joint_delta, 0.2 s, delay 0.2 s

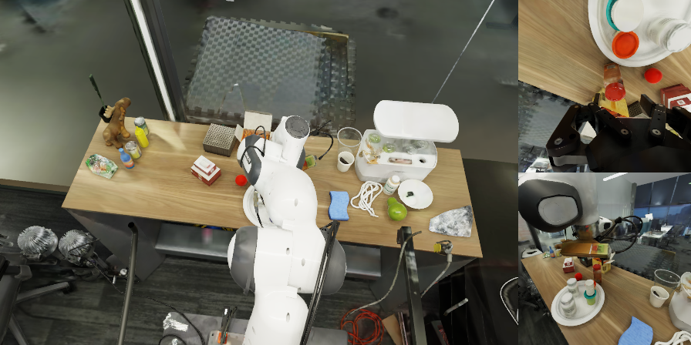R joints -11 28 14 -105 11 149 -43, 722 52 131, 30 21 -93, -56 83 0, 72. Camera 5 -3 1198, 52 7 -85, 14 -99 0

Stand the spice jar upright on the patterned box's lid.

R505515497510497510499500
